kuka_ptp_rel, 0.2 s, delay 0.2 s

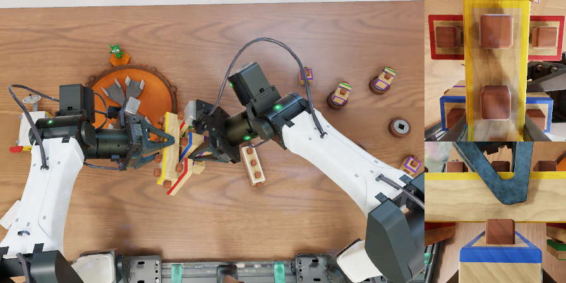R joints 34 97 70 -35 -53 -35, 241 70 194, -20 82 -54, 95 3 -32, 31. L joints 3 80 56 -59 61 -20, 249 126 205, 14 -86 -49, 28 -44 85, 31. Camera 23 33 887, 32 0 -95, -1 -100 0

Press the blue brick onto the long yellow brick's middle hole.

R: PTP_REL {A1 0.21, A2 -0.05, A3 0.49, A4 0.04, A5 -1.07, A6 -0.37}
R: GRIP(0.0)
L: PTP_REL {A1 -0.31, A2 -0.12, A3 -0.50, A4 0.23, A5 0.00, A6 -0.26}
L: GRIP(0.0)
